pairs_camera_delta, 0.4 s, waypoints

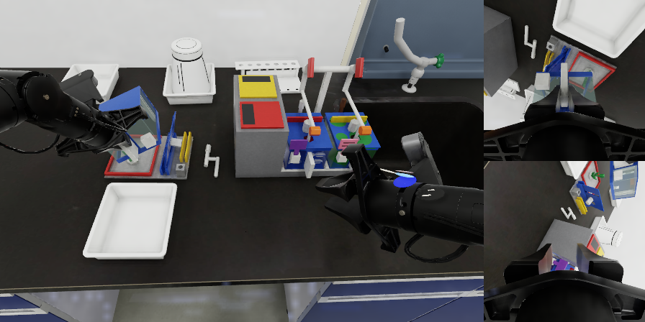R 133 50 424, -56 -3 83, -46 -83 -33, 30. L -234 -37 554, 12 19 98, -91 42 3, 10. Camera 604, 3 -66 -75

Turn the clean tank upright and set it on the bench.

R: position x=-87 y=-43 z=-16 rotation rx=-32.5 ry=-14.6 rz=+20.0 grip=-1 | L: position x=+105 y=+13 z=-73 rotation rx=-12.2 ry=+12.4 rz=-37.8 grip=-10
